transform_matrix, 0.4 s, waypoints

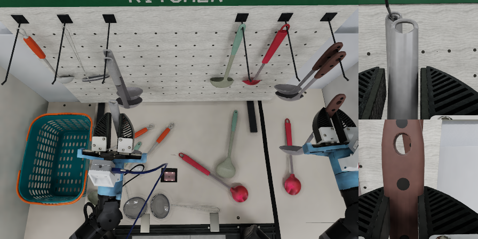R 340 -380 480, 99 -2 -15, -2 -100 0, 18. L 340 150 479, 93 -10 34, -9 -100 -3, 24. Camera 148 4 1021, 32 -2 -95, -2 -100 1
right matrix: 0.154 -0.021 0.988 0.340 0.001 -1.000 -0.021 -0.380 0.988 0.004 -0.154 0.480; gripper: 0.018
left matrix: -0.346 -0.093 0.934 0.340 0.000 -0.995 -0.099 0.150 0.938 -0.035 0.344 0.479; gripper: 0.024

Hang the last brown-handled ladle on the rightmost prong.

right matrix: 0.113 -0.029 0.993 0.360 0.002 -1.000 -0.030 -0.384 0.994 0.005 -0.113 0.521; gripper: 0.000
left matrix: -0.380 -0.027 0.925 0.356 0.006 -1.000 -0.027 0.162 0.925 -0.005 0.380 0.519; gripper: 0.000
